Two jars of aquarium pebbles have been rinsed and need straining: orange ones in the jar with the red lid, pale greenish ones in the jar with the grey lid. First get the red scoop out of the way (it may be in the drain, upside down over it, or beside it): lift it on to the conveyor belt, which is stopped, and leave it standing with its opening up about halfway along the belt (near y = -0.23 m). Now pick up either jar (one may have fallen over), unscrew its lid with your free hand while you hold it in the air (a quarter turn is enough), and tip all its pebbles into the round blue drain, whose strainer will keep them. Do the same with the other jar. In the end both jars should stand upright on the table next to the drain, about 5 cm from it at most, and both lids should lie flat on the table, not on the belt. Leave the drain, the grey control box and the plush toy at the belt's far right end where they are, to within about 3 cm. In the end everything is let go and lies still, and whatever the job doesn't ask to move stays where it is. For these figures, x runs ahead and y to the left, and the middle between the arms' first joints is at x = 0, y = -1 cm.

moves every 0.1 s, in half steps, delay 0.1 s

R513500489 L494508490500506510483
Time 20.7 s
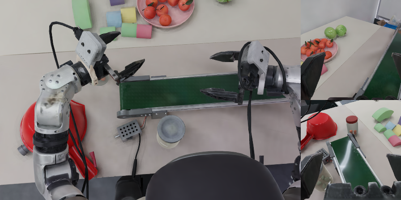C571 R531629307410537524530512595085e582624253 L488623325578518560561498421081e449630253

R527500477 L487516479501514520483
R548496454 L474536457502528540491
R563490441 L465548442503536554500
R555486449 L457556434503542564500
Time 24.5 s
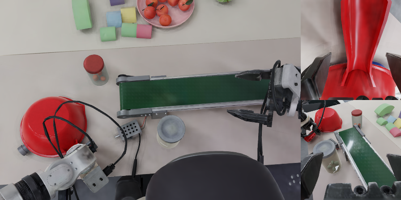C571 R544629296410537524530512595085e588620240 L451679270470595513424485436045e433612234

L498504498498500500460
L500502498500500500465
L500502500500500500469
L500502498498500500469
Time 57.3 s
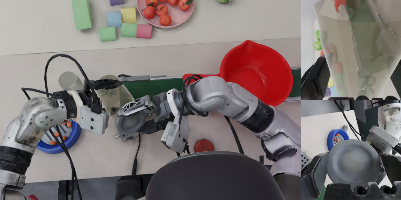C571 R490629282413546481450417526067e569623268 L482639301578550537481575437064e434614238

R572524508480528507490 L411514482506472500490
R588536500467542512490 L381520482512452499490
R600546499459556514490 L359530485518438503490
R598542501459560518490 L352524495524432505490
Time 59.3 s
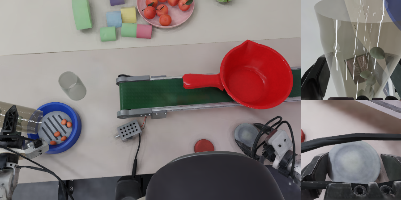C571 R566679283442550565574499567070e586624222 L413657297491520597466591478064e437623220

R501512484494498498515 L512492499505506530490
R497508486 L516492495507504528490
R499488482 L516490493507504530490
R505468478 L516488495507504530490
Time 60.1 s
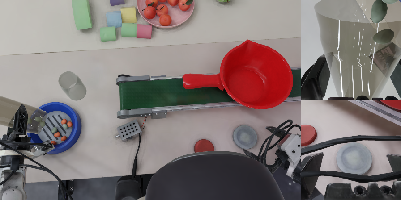C571 R570665277442554561573501569085e590611217 L418651297491505599434575490064e439624216

R502454506506502504500 L528478491514512539490
R502478504 L533478490514514543490
R500492502 L530482491512514539490
L528484491510512535490
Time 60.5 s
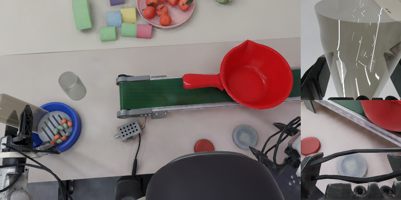C571 R570659278442551563573500568085e591605217 L422646296498494600418558502064e440625215

L520496493505508520490
R502502496 L512502493502504510490
L506508494
L504508494
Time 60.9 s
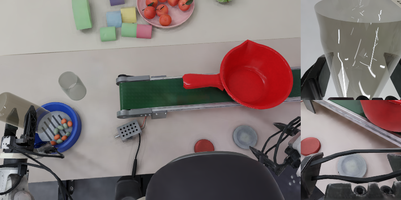C571 R570659278442551563573500568085e591604217 L424644296502491600414550506064e440625215

L504510494
L504510494
L502508496
L502504496
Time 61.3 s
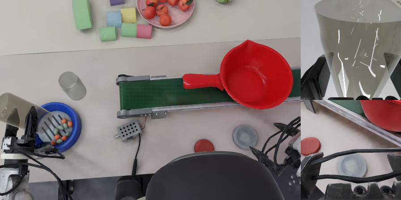C571 R570659278442551563574500568085e591604216 L425645295502491600414550506064e440626215

hold
hold
hold
hold
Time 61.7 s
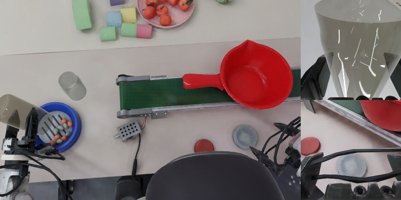C571 R570659278442551563574500568085e591604216 L425645295502492600414550506064e440625214

hold
L502488500498500494490
L504476498499500486490
L512480493498498462490
L519488489497496440490
L525498485496496424490
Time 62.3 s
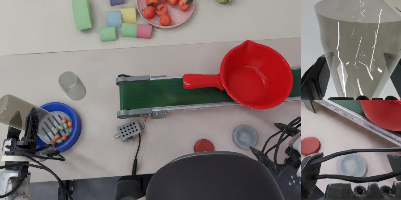C571 R570659278442551563574500568085e591604216 L427643293501495600424565504064e440623211

L527502483496498418490
L527504485496498416490
L529506485496498414490
L529506485496498414490
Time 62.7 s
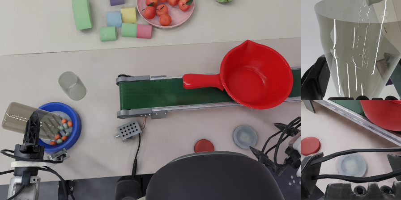C571 R570659278442551563574500568085e591604216 L431645290498500600463593499064e442621206

L529506485496498414490
L531506485496498416490
L533508484494498416490
L533508484494498414490
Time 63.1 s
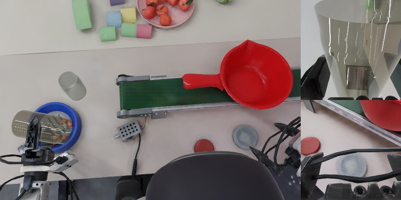C571 R570659278442551563574500568085e591604216 L436647287497506600512599495064e443620203

L533508484496498414490
L537510482496498414490
L539514480494500414490
L541518478494500414490
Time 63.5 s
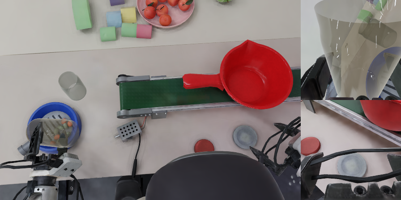C571 R570659278442551563574500568085e591604216 L441649284501511599558581491064e445620201

L541520478494498414490
L541528472492498414490
L546532468490498413490
L546536464492498418490
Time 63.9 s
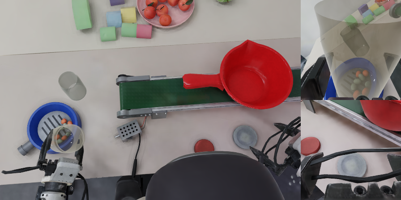C571 R570659278442551563574500568085e591604216 L448654281507513599589543488064e447622199

L546538464492498422490
L536542470493498440490
L527542477496498456490
L515544485497498476490
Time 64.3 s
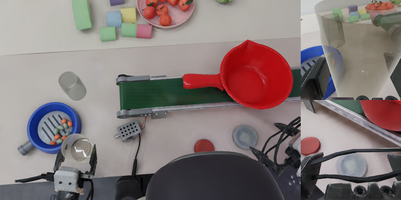C571 R570659278442551563574500568085e591604216 L454662276512513598599507487064e450625199

L506544490499498488490
L502528492498500494522
L502516492498500496522
L502506492496500498518
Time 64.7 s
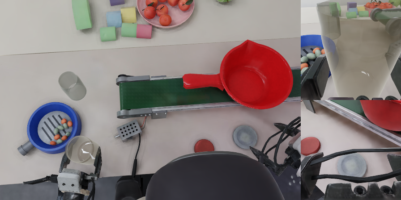C571 R570659278442551563574500568085e591604216 L455667276513513598599502487082e453629201

L500504494
L502502494
L502502494
L502502496
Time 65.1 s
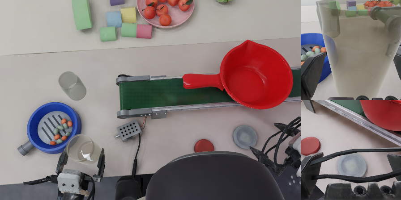C571 R570659278442551563574500568085e591604216 L455667275513514598599502486084e452629200

L499492482
L498482468
L495466444
L491452429
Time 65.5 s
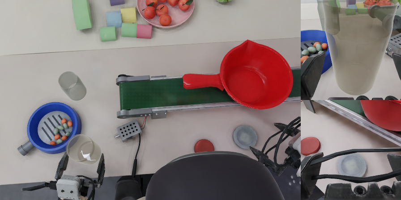C571 R570659278442551563574500568085e591604216 L455665269513516598599501487084e452625197

L491454437
L494462458506500500500
L497480480
L496492492
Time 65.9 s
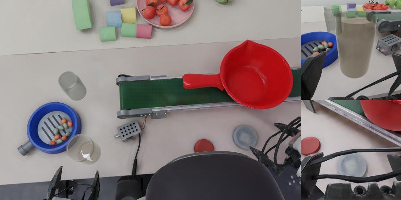C571 R570659278442551563574500568085e591604216 L454659260513514598599501487084e452618192

L498498498
L498502498
L498502498
L498502496
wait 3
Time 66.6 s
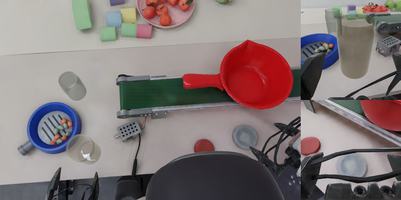C571 R570659278442551563574500568085e591604216 L453659260513513598599501487084e452618192

hold
hold
hold
hold
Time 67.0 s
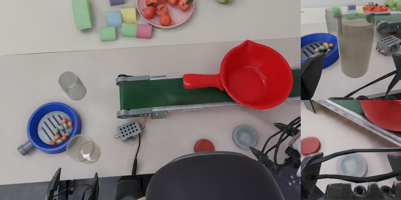C571 R570659278442551563574500568085e591604216 L453659260513514598599501487084e452618192

hold
hold
hold
hold
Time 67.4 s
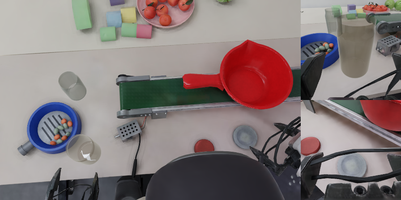C571 R570659278442551563574500568085e591604216 L453659260513514598599501487084e453618192

hold
hold
hold
hold
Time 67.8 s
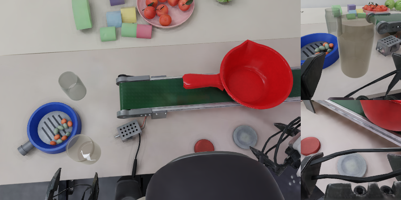C571 R570659278442551563574500568085e591604216 L453659260513514598599501487084e453618192

done
